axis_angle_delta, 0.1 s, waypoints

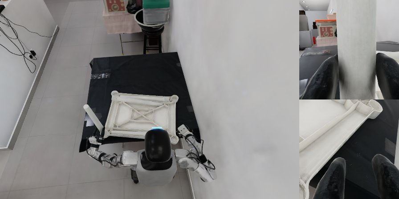R 237 -207 128, 85 15 -51, 40 -81 43, 30. L 260 366 141, 94 -23 26, -24 -97 0, 38. Camera -186 40 1159, 55 -2 -84, -5 -100 -1

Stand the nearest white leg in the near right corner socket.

right position: 0.0 0.0 0.0; rotation: -0.05 -0.43 0.90 0.8; gripper: 2.9
left position: 0.0 0.0 0.0; rotation: -0.06 -0.73 0.68 0.4; gripper: 5.6
